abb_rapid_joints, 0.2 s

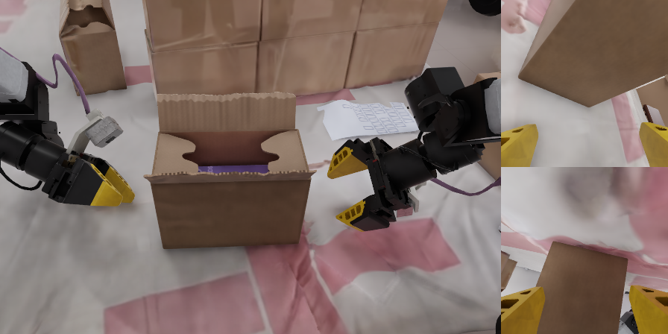R joints 9 86 41 -25 -43 97, 261 -153 64, 14 71 -69, -96 -7 -26, 68. L joints 2 123 67 -76 63 86, 257 173 56, -27 -90 -34, -71 -6 70, 81. Camera -150 0 495, 74 -3 -68, -1 -100 3
T_ROB_R: MoveAbsJ [9.2,86.0,40.7,-24.8,-43.0,96.7], vmax, fine, tool0;
T_ROB_R: g_MoveTo 67.8;
T_ROB_L: MoveAbsJ [2.2,123.0,67.3,-75.7,62.9,86.1], vmax, fine, tool0;
T_ROB_L: g_MoveTo 81.2;

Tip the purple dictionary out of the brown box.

T_ROB_R: MoveAbsJ [9.7,86.4,40.4,-21.2,-44.6,100.1], vmax, fine, tool0;
T_ROB_R: g_MoveTo 66.7;
T_ROB_L: MoveAbsJ [1.9,123.6,67.1,-77.5,66.6,88.3], vmax, fine, tool0;
T_ROB_L: g_MoveTo 80.0;
